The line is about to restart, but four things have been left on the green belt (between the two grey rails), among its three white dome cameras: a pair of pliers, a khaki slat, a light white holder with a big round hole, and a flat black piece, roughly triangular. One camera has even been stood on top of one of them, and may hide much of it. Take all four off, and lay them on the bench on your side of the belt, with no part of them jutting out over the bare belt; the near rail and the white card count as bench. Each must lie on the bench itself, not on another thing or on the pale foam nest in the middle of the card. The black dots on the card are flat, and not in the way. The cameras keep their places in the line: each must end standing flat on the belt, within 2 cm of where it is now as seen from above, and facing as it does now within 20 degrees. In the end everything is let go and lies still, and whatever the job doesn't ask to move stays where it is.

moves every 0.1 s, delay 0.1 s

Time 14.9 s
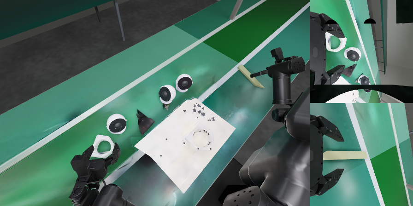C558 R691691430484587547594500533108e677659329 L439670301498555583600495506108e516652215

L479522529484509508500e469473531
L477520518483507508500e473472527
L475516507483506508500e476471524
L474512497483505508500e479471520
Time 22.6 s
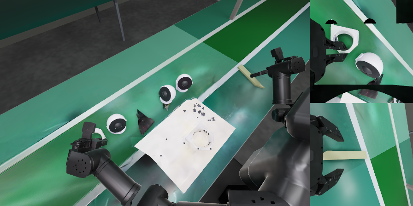C558 R691691430484587547594500533108e677659329 L426696309498591541599509486013e498632238

L501489501
L499490500
L498490499
L498486499
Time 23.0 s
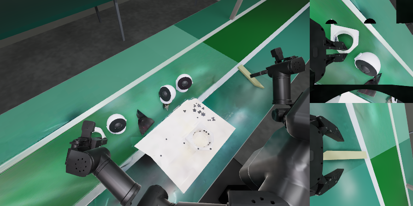C558 R691691430484587547594500533108e677659329 L427693309498591541599508485013e498632238

L498483499
L498485499
L498492500
L498496500
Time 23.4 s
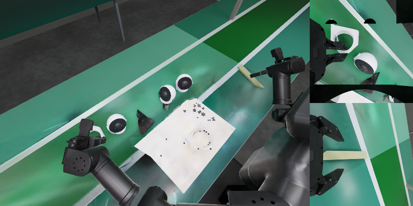C558 R691691430484587547594500533108e677659329 L426688309498591541599509485013e498631237

hold
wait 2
L502497494500502500490
L505495489500504500490
L506495487500504500490
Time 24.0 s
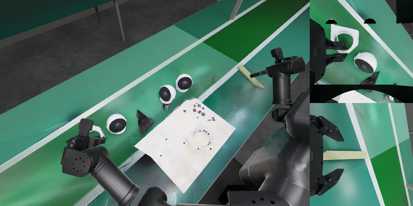C558 R691691430484587547594500533108e677659329 L427686307499591541598509483013e498631235

L507495488500504500490
L505496492
L504497491500503500490
L507498489500505500490
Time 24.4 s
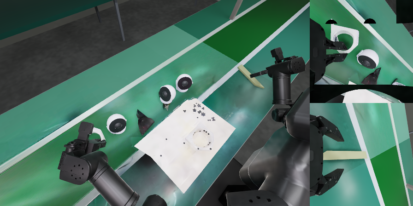C558 R691691430484587547594500533108e677659329 L429685303501591541597509478013e498632230

L506498486500506500490
L507498486500507500490
L507498486500507500490
L507498486500506500490
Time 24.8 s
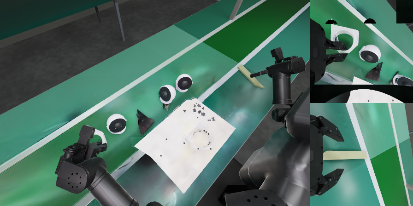C558 R691691430484587547594500533108e677659329 L432684299505591541595509470013e498632225

L505498490500504500490e499494485
L506498490501505500490e498493485
L507499487500506500490
L508500486499507500490
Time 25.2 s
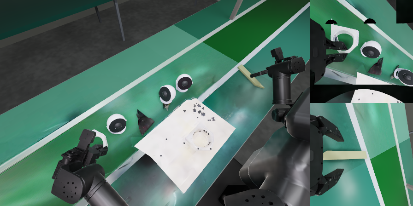C558 R691691430484587547594500533108e677659329 L435683293508591541592509462013e497630219

L508499487500507500490
L507498487500507500490
L507498487500506500490
L504498492500504500490e499492489
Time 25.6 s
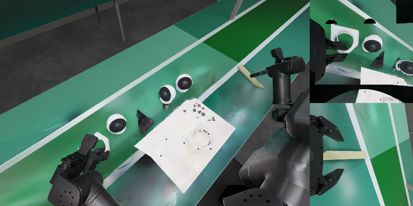C558 R691691430484587547594500533108e677659329 L437683289512591540588509454013e498629215

L505499492500504500490e498491488
L507500489499506500490
L509500487500507500490
L509500487500507500490
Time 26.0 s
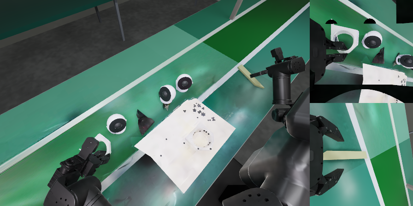C558 R691691430484587547594500533108e677659329 L441682285516591539584509446013e497626211

L508499486500507500490
L508498489500506500490
L507499489500506500490e499490489
L509499489500508500490e499489490
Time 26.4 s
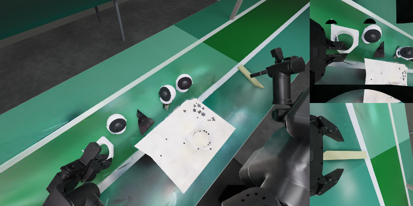C558 R691691430484587547594500533108e677659329 L443681281519591537579509439013e498625208

L508500486499508500490
L509500487500507500490
L509500487500507500490
L507500491500506500490
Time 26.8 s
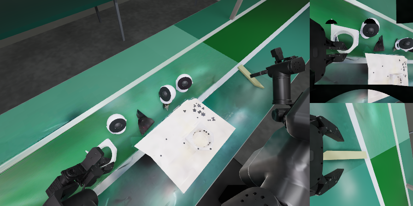C558 R691691430484587547594500533108e677659329 L447681276522591535572509431013e498622205

L507500492500506500490
L509500489500507500490e499490492
L510499487500507500490e499488491
L509500486499508500490
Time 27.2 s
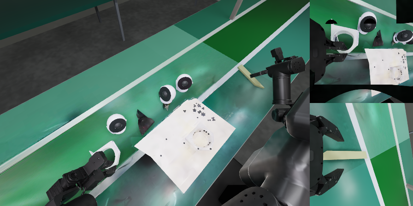C558 R691691430484587547594500533108e677659329 L450681272526591533565509424013e498620202

L511501489499508500490
L506501494500504500490
L507501493500505500490
L510501491500508500490
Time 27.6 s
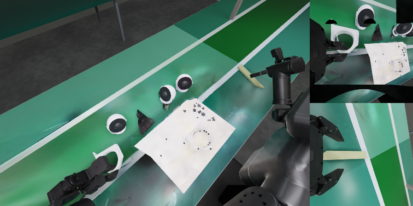C558 R691691430484587547594500533108e677659329 L454681268528591530557509419013e498618200

L510501488500509500490e499491496
L510501489500508499490e499490496
L508501489499507500490
L510501491500508500490
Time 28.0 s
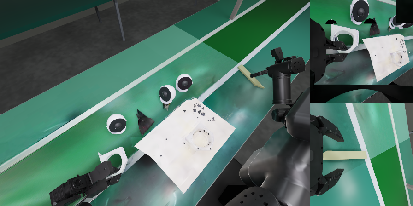C558 R691691430484587547594500533108e677659329 L458681264532591526547509412013e498616199

L511500490500509500490
L512502489500509500490
L511502489500509500490
L509502492500507499490
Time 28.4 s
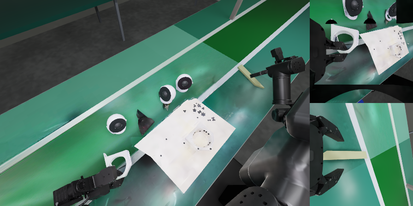C558 R691691430484587547594500533108e677659329 L462681260535591522534509406013e498615198

L509502493500507499490
L511502492500509500490e499494498
L512503491500510500490e499493498
L511502490500510500490
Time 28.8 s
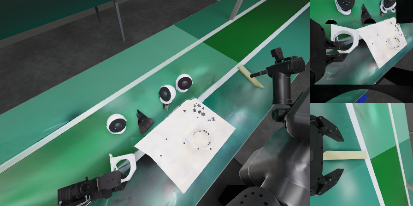C558 R691691430484587547594500533108e677659329 L466682256537591517523509403013e498614198

L508501494500506500490
L507501494500506500490
L510503492500509500490
L513505491500511499490
